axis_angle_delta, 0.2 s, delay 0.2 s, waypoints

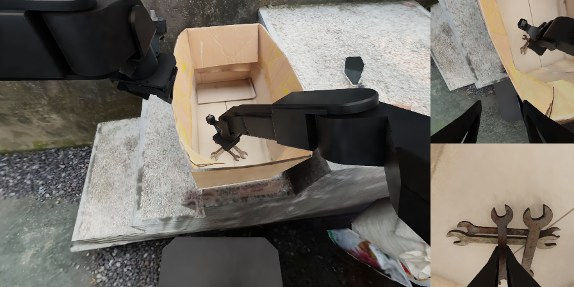R 574 -17 -204, -4 4 -100, 71 -70 -6, 8. L 507 147 139, 19 -3 -98, -21 -98 -1, 49. Base. Camera 218 25 437, 50 0 -86, 0 -100 0

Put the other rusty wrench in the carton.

right position: 0.6 0.1 0.4; rotation: -0.82 0.30 0.50 0.5; gripper: 0.0
left position: 0.0 0.0 0.0; rotation: 0.90 -0.10 0.42 0.5; gripper: 5.0
base: 0.0 0.0 0.0
